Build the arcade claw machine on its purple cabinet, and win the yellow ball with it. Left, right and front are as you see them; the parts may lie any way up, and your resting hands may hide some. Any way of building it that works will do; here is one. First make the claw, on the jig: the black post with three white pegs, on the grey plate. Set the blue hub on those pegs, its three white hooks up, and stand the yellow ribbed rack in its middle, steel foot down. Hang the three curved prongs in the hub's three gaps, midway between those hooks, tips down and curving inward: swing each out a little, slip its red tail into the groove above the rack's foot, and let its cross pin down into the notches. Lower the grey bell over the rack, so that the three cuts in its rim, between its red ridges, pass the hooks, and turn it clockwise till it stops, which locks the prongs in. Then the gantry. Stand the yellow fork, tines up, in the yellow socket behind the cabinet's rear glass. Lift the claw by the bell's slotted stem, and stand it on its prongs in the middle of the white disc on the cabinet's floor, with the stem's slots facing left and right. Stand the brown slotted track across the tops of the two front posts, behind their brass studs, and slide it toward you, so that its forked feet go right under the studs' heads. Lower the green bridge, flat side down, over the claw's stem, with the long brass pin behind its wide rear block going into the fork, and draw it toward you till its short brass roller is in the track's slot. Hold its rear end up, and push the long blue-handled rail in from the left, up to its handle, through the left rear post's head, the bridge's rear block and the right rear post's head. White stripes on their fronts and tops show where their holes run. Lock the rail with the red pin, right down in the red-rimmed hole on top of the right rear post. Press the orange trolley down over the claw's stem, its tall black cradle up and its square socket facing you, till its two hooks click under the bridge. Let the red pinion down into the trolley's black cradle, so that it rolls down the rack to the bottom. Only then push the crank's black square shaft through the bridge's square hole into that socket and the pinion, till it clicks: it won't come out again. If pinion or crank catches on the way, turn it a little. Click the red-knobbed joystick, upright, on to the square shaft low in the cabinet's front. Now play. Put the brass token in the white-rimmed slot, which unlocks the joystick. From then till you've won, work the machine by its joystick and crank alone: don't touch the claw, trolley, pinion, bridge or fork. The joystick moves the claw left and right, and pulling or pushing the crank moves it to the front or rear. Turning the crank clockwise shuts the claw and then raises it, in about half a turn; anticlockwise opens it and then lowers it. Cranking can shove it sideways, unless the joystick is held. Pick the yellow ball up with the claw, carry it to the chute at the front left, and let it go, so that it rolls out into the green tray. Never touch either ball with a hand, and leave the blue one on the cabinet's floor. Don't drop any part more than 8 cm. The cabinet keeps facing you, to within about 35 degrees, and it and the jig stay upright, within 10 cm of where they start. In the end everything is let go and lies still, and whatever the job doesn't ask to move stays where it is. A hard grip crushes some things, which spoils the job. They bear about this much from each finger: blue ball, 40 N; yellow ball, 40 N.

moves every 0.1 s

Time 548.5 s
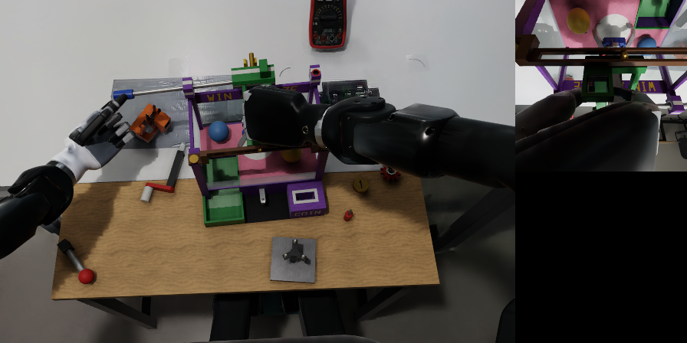C566 R498665343496581559400502491015e566599287 L438668357575457551493571570015e388640266

L503489504502498497490
L503489504502498498490
L502489504502498498490
L502489504502499498490
L503488505
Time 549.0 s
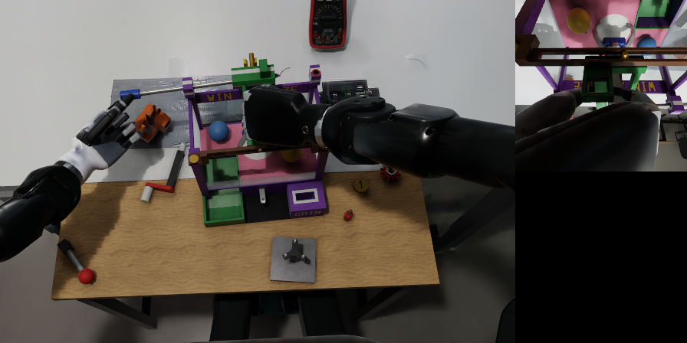C566 R498665343496581559400502491015e566599287 L440668357574457551493571570015e389642266

L505488505502499498490e501506499
L503489505502498498490e500508498
L502489504502498497490
L502489504502498498490
L504489504
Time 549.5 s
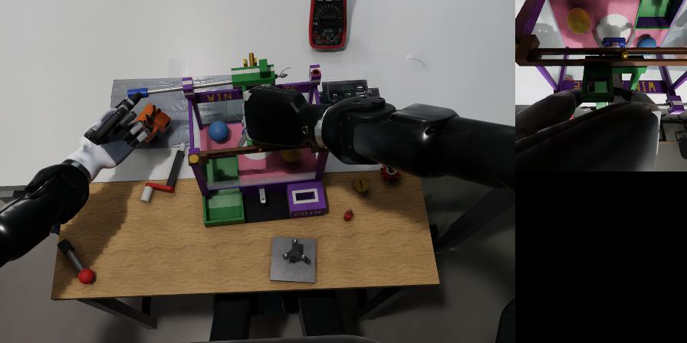C566 R498665343496581559400502491015e566599287 L444668357574457551493571570015e390645266

L503489504
L503489504502499498490
L503489505502499498490e502507499
L504489505502499498490e502509499
L501490504502498497490
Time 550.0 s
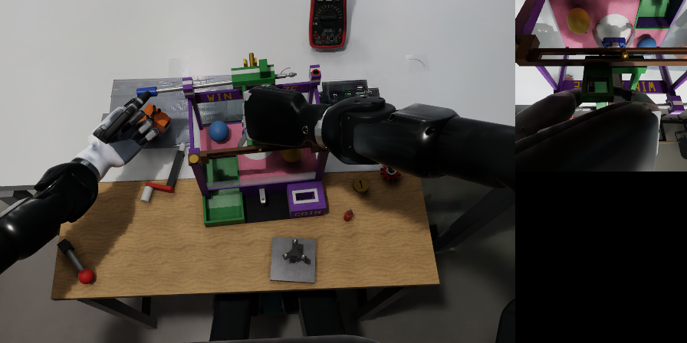C566 R498665343496581559400502491015e566599287 L448668358575457551494571570015e391647267

L501489504502498498490
L503490504
L504489504
L502489505502499498490
L502489505e502507499
